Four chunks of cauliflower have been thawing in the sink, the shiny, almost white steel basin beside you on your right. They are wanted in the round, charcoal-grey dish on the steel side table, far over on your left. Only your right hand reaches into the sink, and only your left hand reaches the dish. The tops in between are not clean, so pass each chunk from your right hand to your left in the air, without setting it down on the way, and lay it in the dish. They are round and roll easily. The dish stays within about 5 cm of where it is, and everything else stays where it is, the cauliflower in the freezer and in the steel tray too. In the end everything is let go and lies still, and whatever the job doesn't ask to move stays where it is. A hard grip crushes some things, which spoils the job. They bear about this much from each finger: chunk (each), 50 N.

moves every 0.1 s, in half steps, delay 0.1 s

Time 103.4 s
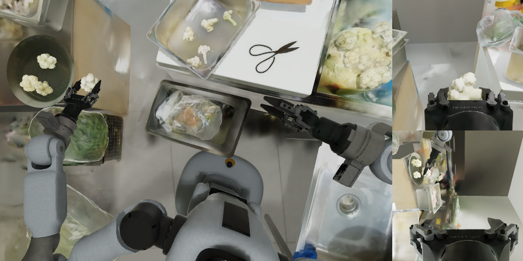C584 R518644269411509544492400504101e633630160 L380717302520551584598494481063e373669149

L443530512496480501490
L433536513494478502490
L459520509496486501490
L455520510496486501490e492490515
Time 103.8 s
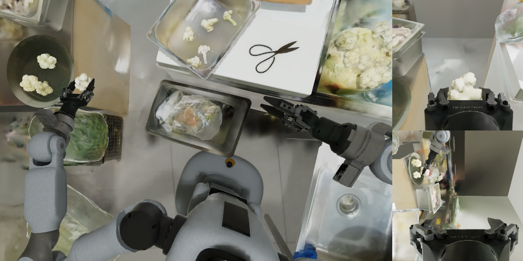C584 R518644269411509544492400504101e633630160 L370723304509554584600495493063e371669152

L444528514496482501490e488490523
L430538512494478502490
Re504512501 L454524507496486501490
Re504514501 L457522510496486501490
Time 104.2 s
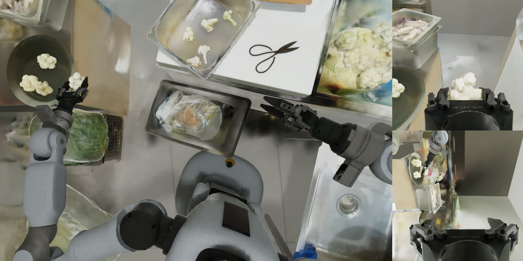C584 R518644269411509544492400504101e634630160 L361728306499557582600496505063e369668156

L442528515494480502490
L433534515494478500490e484496535
L456520508496486501490e489488525
L454524507494486502490
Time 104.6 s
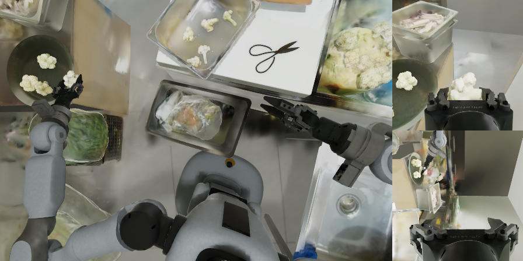C584 R518644269411509544492400504101e634631161 L351734309489560579599496517063e367669161

L441532513494480500490
L432534516494478500490
L454522508498486501490
L454522508498486501490e490490528
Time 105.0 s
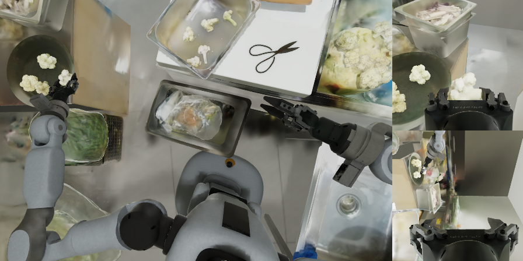C584 R518644269411509544492400504101e634631161 L341740311479563575596498528063e365669168

L440530511494480500490e488488542
L429536515492478501490
Re504512501 L452522507496486499490
Re504514501 L452520507497486499490
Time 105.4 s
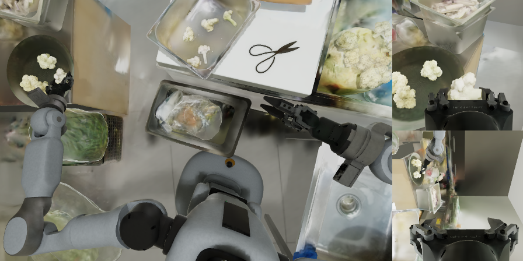C584 R518644269411509544492400504101e634632161 L332746314471566570592499539063e363669176

L440528511496480499490
L437530514494480500490e492494553
L452520509496486499490e494490540
L456516506498488501490
